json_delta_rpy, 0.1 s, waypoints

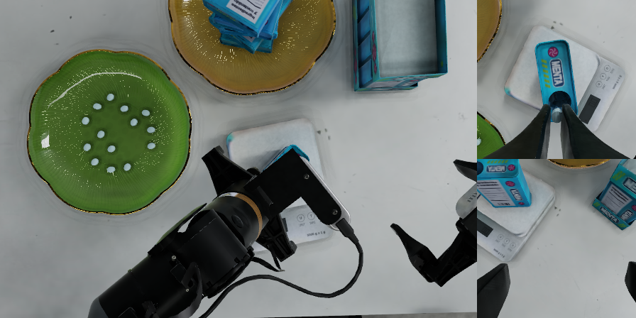R 233 -244 182, 41 39 -82, 69 -72 0, 100. L 253 -45 161, 17 -25 -95, -82 -58 1, 8. Camera 288 -29 805, 0 2 -100, -4 -100 -2

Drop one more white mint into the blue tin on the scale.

{"right": {"position": {"x": -0.1, "y": -0.2, "z": 0.2}, "rotation": {"roll": -0.1, "pitch": -0.4, "yaw": 0.2}}, "left": {"position": {"x": -0.1, "y": -5.0, "z": -4.0}, "rotation": {"roll": 0.4, "pitch": 0.0, "yaw": 0.3}, "grip": 0.03}}
